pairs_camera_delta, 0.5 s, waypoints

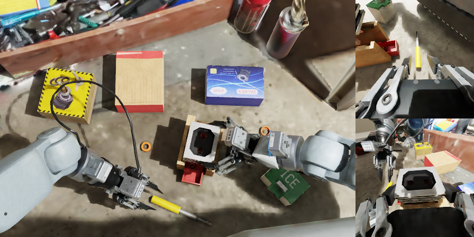R 54 60 1069, -83 -6 56, 24 -93 26, 91. L -54 203 1106, 68 45 58, -39 89 -24, 41. Camera 1177, 0 -26 -97

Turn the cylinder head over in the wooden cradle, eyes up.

R: position x=-8 y=-19 z=-49 rotation rx=-13.3 ry=-3.8 rz=+5.8 grip=-40 | L: position x=+3 y=-5 z=-11 rotation rx=-0.7 ry=+0.7 rz=-3.5 grip=+40
